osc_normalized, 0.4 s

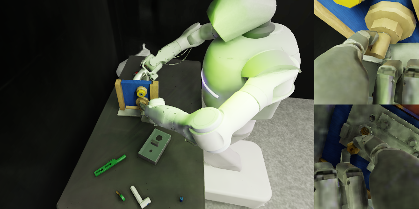R 511 -76 79, -16 77 -62, -95 6 32, 15, tips -48 -79 196, -46 -102 195, -29 -73 101, -9 -76 96, 11 -84 87. L 492 21 82, 37 -92 -12, -15 6 -99, 16, tips -42 85 192, -44 113 194, -23 80 98, -2 81 92, 15 86 84. Camera 364 727 826, 4 -70 -72, -100 -5 0

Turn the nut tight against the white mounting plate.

[-0.002, 0.001, -0.004, -0.003, 0.265, -0.004, 1.00, 0.000, 0.000, 0.000, 0.000, 0.000, 0.000, 0.000, 0.000, 0.000, 0.000, 0.000, 0.000, 0.000, 0.000, 0.000, 0.000, 0.000, 0.000, 0.000, 0.000, 0.000, 1.00, 0.000, 0.000, 0.000, 0.000, 0.000, 0.000, 0.000, 0.000, 0.000, 0.000, 0.000, 0.000, 0.000, 0.000, 0.000]
